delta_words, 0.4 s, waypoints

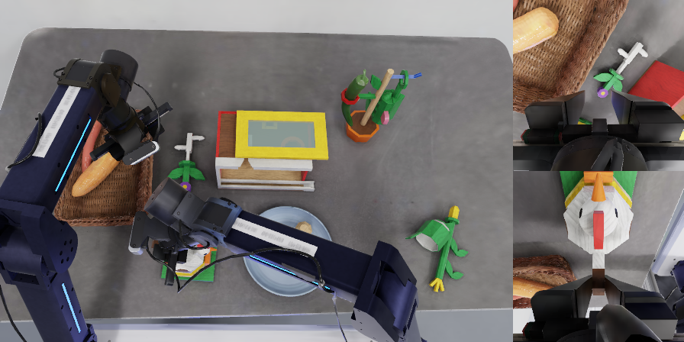R -155 753 195, -52 85 3, -6 0 -100, 14. L -199 722 389, 17 98 6, 80 -18 57, 34. Camera 865, 4 90 43, 100 -4 0

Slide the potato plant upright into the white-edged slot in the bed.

R left 7 down 5 away 1 tipright 8 close 7 L left 1 up 1 tipaway 0 open 1
